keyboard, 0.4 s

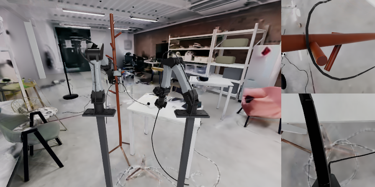R 183 532 1058, 2 87 49, 90 20 -39, 5. L -267 280 1202, 13 68 72, 19 70 -69, 96. Camera 1407, 0 34 94, 100 0 0

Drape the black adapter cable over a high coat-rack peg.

R> a7 r29 w18 k5 q2 j6 x5 L> d25 f37 s13 k1 q2 l5
